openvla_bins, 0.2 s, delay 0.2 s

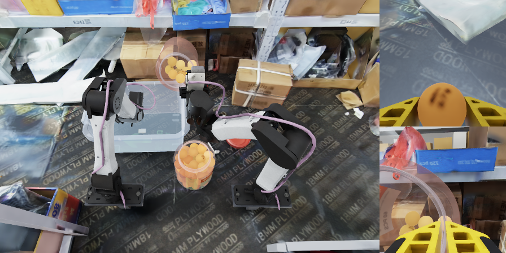R 14 -187 789, -2 -91 42, 100 -2 1, 3. L -361 -74 1082, -75 -14 64, 49 -77 41, 37. Camera 1011, 0 -50 -86

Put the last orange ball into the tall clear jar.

128 128 128 128 128 128 0 128 128 128 128 127 128 93
